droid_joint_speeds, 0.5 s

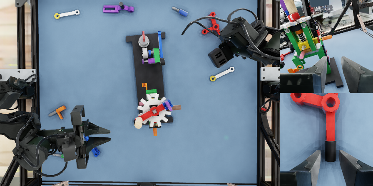R joints -37 78 29 -25 15 14, 177 -302 19, 36 7 -93, 58 -80 17, 26. L joints -40 85 20 52 -41 9, -137 121 162, 3 -99 -14, -96 2 -28, 21. Camera 4 2 697, -2 3 -100, 0 -100 -3

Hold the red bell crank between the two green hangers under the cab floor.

[0.00, 0.00, -0.01, 0.01, 0.00, 0.00, 1.00, 0.00, 0.00, 0.00, 0.00, 0.00, 0.00, 0.73]
